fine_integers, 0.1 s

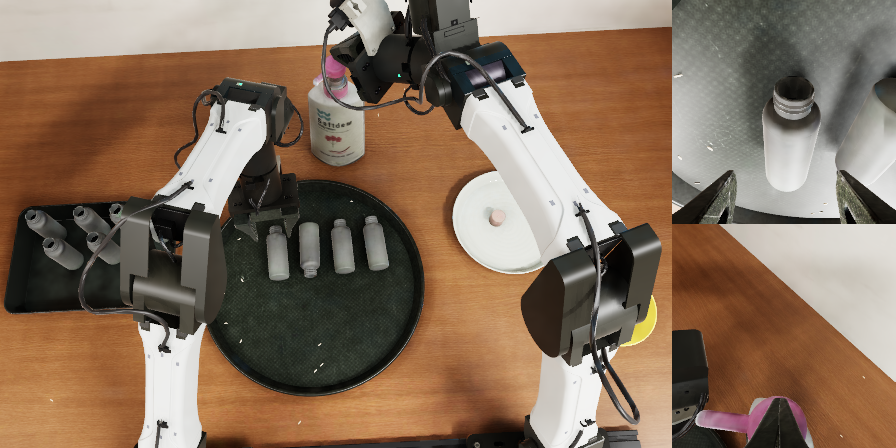R 517 2 277, 53 68 -51, 79 -61 0, 0. L 350 121 66, -36 -2 -93, 10 -100 -1, 49. Camera 24 20 891, 37 0 -93, -5 -100 -2
51704,200,27683,-21611,-10537,-12283,0,34973,12094,6646,30781,1510,-5698,4900

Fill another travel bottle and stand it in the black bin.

51703,211,27694,-21599,-10539,-12287,19,34921,12084,4238,30828,991,-5682,4888
